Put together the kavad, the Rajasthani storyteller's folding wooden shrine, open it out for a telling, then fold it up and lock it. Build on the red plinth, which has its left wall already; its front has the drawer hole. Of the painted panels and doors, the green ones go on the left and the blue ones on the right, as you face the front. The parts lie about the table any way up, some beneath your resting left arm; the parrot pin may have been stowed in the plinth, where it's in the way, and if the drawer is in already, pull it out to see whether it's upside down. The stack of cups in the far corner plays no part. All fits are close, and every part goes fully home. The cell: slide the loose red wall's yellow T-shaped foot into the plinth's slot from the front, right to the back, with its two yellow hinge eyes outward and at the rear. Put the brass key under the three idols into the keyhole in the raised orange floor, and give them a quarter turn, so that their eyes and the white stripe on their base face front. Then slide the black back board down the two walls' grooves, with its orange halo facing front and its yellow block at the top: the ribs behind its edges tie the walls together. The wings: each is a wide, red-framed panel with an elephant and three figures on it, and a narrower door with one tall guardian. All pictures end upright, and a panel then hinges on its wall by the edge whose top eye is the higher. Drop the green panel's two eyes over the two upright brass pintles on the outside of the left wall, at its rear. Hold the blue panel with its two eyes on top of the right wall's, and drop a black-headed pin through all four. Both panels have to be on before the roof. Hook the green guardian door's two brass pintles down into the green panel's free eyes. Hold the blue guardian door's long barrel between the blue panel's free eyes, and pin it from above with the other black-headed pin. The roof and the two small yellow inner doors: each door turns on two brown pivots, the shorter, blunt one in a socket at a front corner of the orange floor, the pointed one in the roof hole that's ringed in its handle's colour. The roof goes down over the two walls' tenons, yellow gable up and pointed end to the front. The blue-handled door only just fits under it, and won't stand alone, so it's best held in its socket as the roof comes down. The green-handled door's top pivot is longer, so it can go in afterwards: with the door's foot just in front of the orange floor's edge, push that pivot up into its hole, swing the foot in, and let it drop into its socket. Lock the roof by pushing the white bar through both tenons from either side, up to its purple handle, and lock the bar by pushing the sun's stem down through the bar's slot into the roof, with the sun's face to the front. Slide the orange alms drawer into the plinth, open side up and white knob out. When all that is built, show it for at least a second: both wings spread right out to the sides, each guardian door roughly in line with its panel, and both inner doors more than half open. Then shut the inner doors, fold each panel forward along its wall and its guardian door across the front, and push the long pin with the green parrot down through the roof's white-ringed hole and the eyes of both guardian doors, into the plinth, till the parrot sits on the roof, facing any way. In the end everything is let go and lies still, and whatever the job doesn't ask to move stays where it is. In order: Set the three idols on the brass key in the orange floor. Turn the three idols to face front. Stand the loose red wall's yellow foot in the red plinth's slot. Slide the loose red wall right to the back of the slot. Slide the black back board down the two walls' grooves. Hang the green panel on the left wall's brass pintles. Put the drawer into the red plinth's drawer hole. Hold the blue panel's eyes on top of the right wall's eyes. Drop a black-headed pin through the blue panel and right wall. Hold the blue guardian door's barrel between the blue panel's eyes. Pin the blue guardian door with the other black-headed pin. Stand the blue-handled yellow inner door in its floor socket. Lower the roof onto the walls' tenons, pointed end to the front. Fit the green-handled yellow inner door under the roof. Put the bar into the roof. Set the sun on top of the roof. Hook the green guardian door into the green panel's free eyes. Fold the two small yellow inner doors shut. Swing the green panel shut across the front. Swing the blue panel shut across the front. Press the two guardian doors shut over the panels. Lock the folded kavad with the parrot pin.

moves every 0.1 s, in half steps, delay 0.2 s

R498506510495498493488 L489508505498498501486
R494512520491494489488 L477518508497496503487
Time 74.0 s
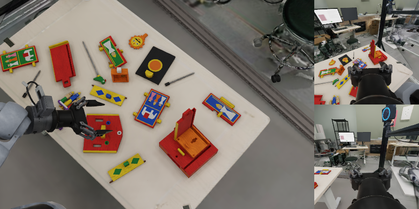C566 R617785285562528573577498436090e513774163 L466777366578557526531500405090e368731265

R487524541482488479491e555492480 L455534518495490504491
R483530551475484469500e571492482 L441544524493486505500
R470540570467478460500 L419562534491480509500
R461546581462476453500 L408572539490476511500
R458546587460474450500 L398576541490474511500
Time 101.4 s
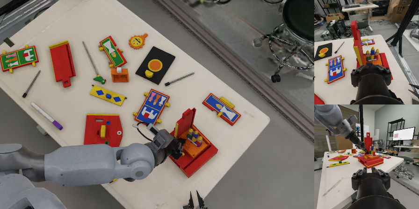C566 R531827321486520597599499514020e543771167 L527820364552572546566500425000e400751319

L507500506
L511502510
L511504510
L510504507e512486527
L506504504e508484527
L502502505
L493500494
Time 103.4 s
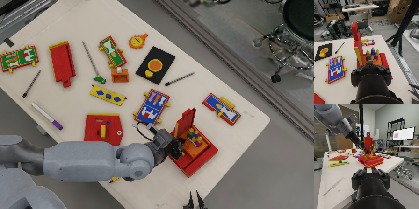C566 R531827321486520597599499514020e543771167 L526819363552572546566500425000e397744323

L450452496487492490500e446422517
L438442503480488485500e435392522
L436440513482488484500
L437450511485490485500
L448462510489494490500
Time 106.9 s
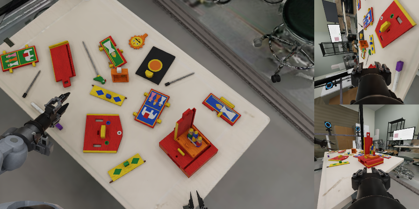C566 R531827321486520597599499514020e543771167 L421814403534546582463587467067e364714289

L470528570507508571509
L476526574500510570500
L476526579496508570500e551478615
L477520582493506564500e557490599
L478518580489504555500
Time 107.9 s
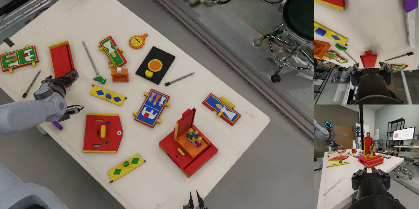C566 R531827321486520597599499514020e543771167 L411825437490563577405516475089e381713327

L493502505
hold
hold
L496508511
L495516522
L493520525
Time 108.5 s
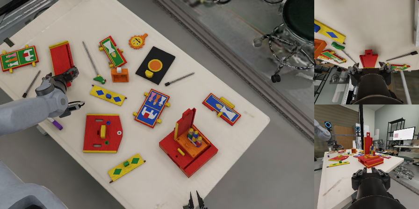C566 R531827321486520597599499514020e543771167 L411827440490563577405516474089e383718327

L492518526
L493518525
L492518521
L494512516
L494508511
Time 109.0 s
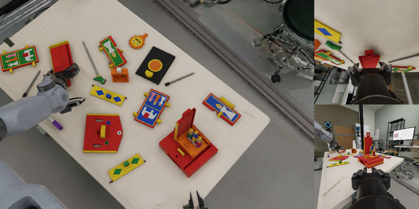C566 R531827321486520597599499514020e543771167 L410831445490563577405516474089e386725327

L496504506
L496504502
L497502499501500502476
L499502498501500502476
L499502498500500500482
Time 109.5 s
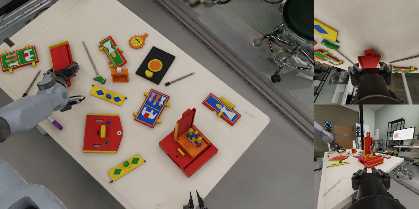C566 R531827321486520597599499514020e543771167 L409833447489562577405516474082e387727327

L501502497500500500485
L499502498500500500485
L499502498500500500485
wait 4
L499488498
L499476498
L505462498501498497490
L512456497
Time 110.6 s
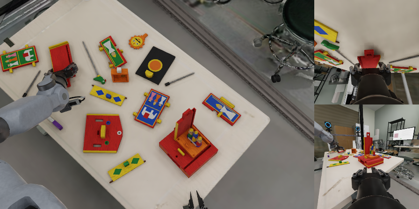C566 R531827321486520597599499514020e543771167 L409831446489563577405515474080e386725327

L529462481501492488490
L542466466503488481490
L564470443499484474490
L577470431497480469490
L589466423495482465490
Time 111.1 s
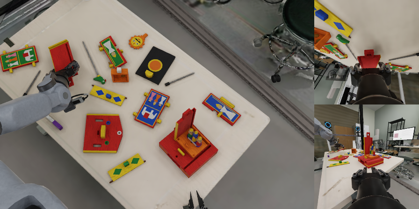C566 R531827321486520597599499514020e543771167 L415823439488564576411527464080e382718326

L589466419491484465490
L588464417487486466490e471504460
L588460417486488469490e472522451
L585460414481490471490
L585458416476494471490
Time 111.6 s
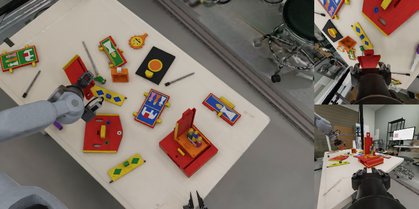C566 R531827321486520597599499514020e543771167 L435816418496573568429546447080e376715320

L584456419475498474490e487520466
L581460416474498476490e491524471
L582460418471502480490
L582460420470506481490
L579462421469508483490
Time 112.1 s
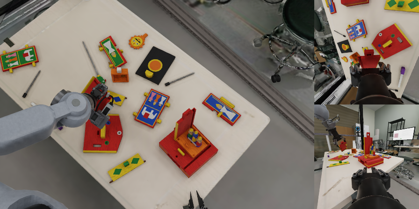C566 R531827321486520597599499514020e543771167 L454808394511588547441544432080e373719313

L576466420469508483490
L576468420469512483490
L576472420468514486490
L574478421468514488490
L574484419466514487490
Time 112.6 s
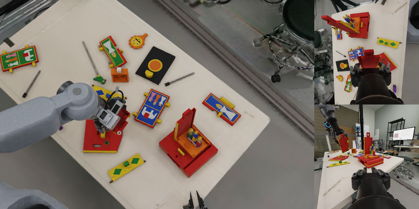C566 R531827321486520597599499514020e543771167 L473802372526595516441529425080e375720316

L572490416466514487490
L572492420468516488490
L573498417466516489490
L572502420467516490490
L573506422469514490490
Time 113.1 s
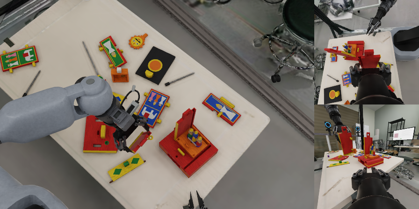C566 R531827321486520597599499514020e543771167 L492799349538591482433513427080e383721325

L575508423471514489490
L571512433474512490490e551562512
L564510447478508490490e550550513
L548512470484506494490
L538514483489504496490
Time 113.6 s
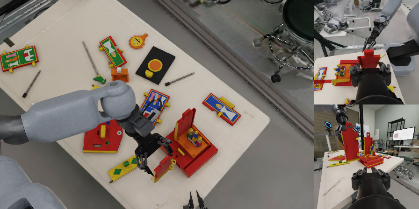C566 R531827321486520597599499514020e543771167 L509801331542580457426502433080e394731331

L528514505
L519512513e521500517
L509506511e511490515
L501502508
hold
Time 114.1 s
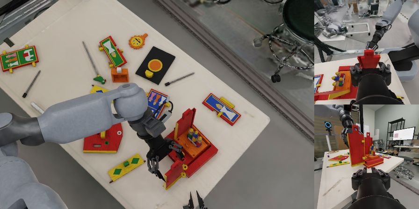C566 R531827321486520597599499514020e543771167 L516804330542577452425501434080e400737332

hold
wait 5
L504502505502502499490
L507506510
L509504509
L505502507e506488513
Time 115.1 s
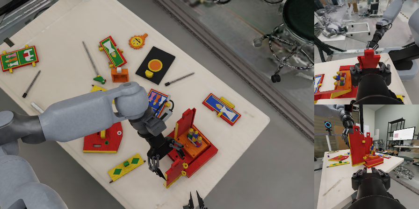C566 R531827321486520597599499514020e543771167 L516805331542577453424501435080e401736333

L504500505e502482514
L501498506
L503498501
L506500499
L506502499
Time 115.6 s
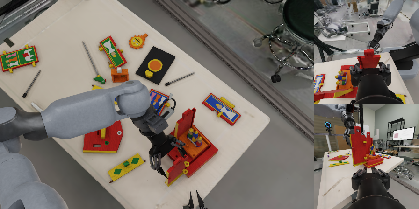C566 R531827321486520597599499514020e543771167 L517805332542577452424501435080e402734335

L503506501e501490508
L500504504e498484510
L498500505
L500498504
L501494502
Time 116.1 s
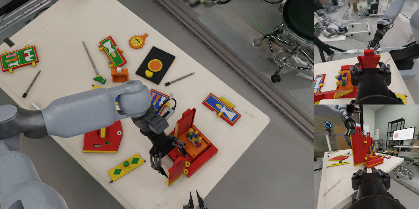C566 R531827321486520597599499514020e543771167 L517805333542577452424501435080e403733336

L503498501
L505500502
L505500502
Le501492506
Le500492504
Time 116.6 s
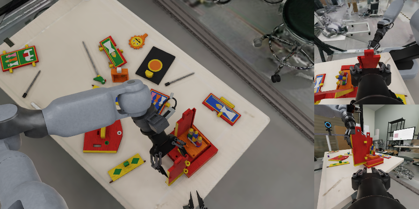C566 R531827321486520597599499514020e543771167 L518805333542577452424501435080e403733337

hold
hold
hold
L508502508
L515502515502500499490
L522502519
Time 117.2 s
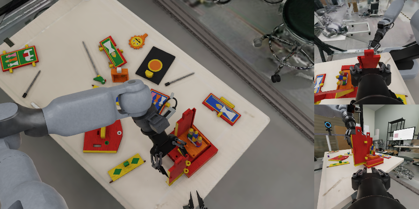C566 R531827321486520597599499514020e543771167 L518805333542577452424501435080e404733338

L518502516
L517502514
L510502509
L508502508e504490509
L507502506e504488509
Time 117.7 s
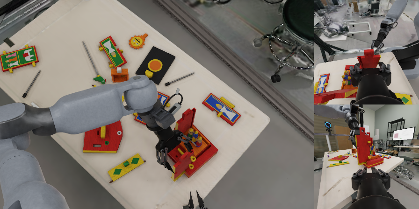C566 R531827321486520597599499514020e543771167 L523805337543577453424502435080e408735339

L508502508
L508502508
L510504509502498499490
L508504508
L507504506
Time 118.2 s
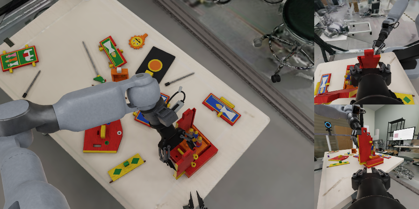C566 R531827321486520597599499514020e543771167 L524805338543577453424502435080e410734340

L507504506
L504504505
L504504505
L504504505
L504504505
L504504505
L504504505
L504504505
L504504505
L504504505
L504504505
L504504505
L504504505502500499514
L504504505502500499510
L502502504500500500508
hold
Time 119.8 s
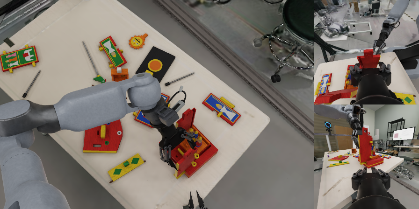C566 R531827321486520597599499514020e543771167 L525805339543577454424503435086e410735340

hold
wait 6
L493490505
L488478512
L483466521
L480460524504500498500
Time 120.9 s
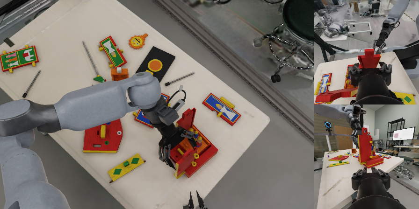C566 R531827321486520597599499514020e543771167 L524804340542577453424502435088e409733340

L474472516513502499460e471456509
L469486505518506501460e465450505
L458512484528510505460
L452528475538512507460
L451548454544512511460
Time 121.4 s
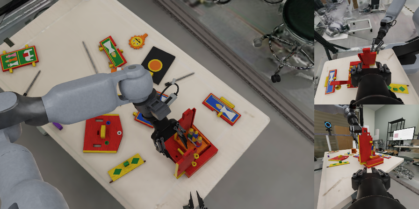C566 R531827321486520597599499514020e543771167 L517800344541584464423511437047e403724341

L459564446551510510465
L473570433548506505481
L488570433546502499500
L502560440539500494500
L513550446531500491500e502570466
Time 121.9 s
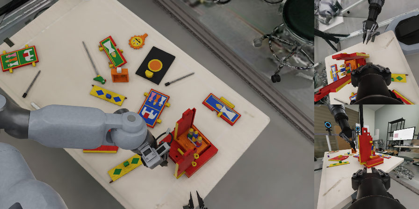C566 R531827321486520597599499514020e543771167 L509814338535594500420530449000e396720339

L518534472523498492500e504568465
L522526481515498494500
L528510509509498496500
L530506517
L534498533e514536483
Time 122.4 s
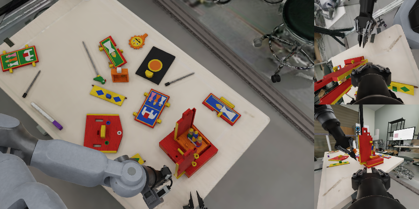C566 R531827321486520597599499514020e543771167 L514824331540589523423546456000e398734332

L532498532e512540477
L530498533
L531498535
L532496534
L532496532e519534483
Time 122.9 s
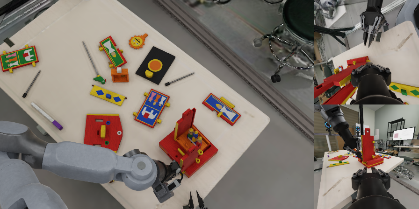C566 R531827321486520597599499514020e543771167 L522824337540589523423546457000e403742330

L532498532e518540477
L529500531
L528498534
L531496535
L528496529e523526488
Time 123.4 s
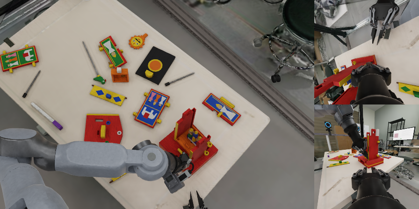C566 R531827321486520597599499514020e543771167 L529824344540589523423546457000e409749328

L521498523e519528483
L512500512
L502500510
L501496508
L501496508
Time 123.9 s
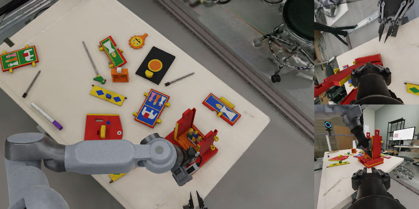C566 R531827321486520597599499514020e543771167 L533824347540589523422546457000e413752327

L501496508
L501496508
L501496508
L503496507
L503496507
L503496507
L502496505
L502496505
L502496505
L494488501
L486478493
L476474491504502498500
L469480485503506501500e468492488
L456488504507512506500e463484490
L449490523510516509500
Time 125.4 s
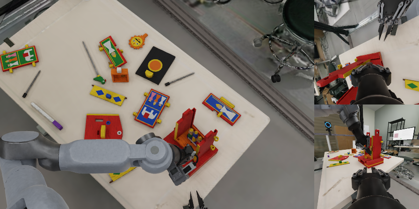C566 R531827321486520597599499514020e543771167 L529819349541588526423548459000e408748327

L435492551516520512500
L428492565521526513500
L426496579523528516500
L425502588522530521500
L432504598522530521500
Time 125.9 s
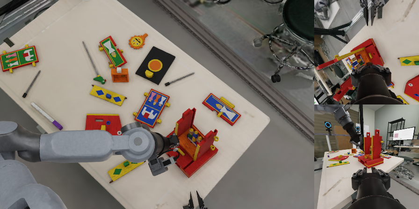C566 R531827321486520597599499514020e543771167 L515816363539586532413546484000e398736330

L434506604521528522500
L443508608519526522500e495468513
L447508611519526522500e502484510
L452508613517526523540
L453508617517526523540
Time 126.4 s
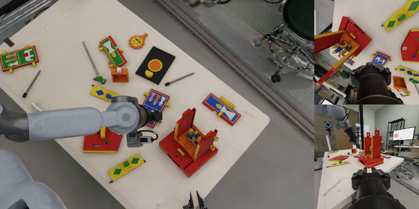C566 R531827321486520597599499514020e543771167 L502815391534585539406530517000e395724336

L455510616517524523540
L452514613515522524520
L461520600511520519508
L466524592510518517500
L475532568508512514500
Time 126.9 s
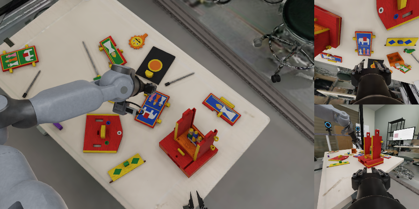C566 R531827321486520597599499514020e543771167 L494816417529585545409509541046e399724339

L485534550504506509500
L495536524
L498532514
L498522501e510496509
L497512497e503488507
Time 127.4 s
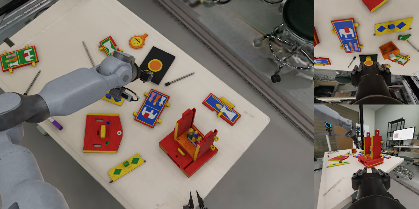C566 R531827321486520597599499514020e543771167 L491822433526584547413500549047e406728341

L494506496
L496508495
L497508493
L497508493
L497508493
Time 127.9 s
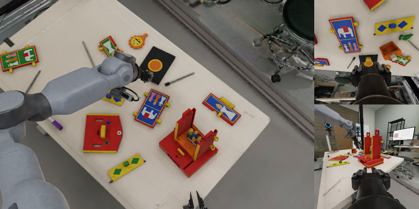C566 R531827321486520597599499514020e543771167 L491822433526584547413500549047e407728342

L497508493
L497508493
L498504495
L498502496
hold
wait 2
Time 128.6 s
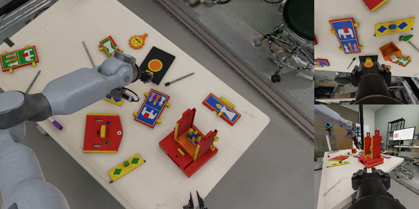C566 R531827321486520597599499514020e543771167 L491823432526584547413500549047e408728342

L502514504
L507524510
L508530514
L507528516
L505526517
L506522515e522500510
L505514511e516494511
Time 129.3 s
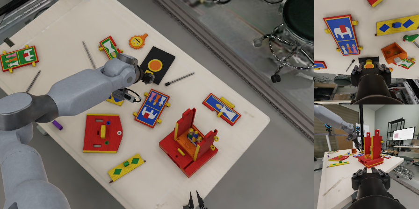C566 R531827321486520597599499514020e543771167 L492830435526585547413500549047e412731343

L501510508
L501504506
L502502504
L502498504500500500469
L503500501500500500469
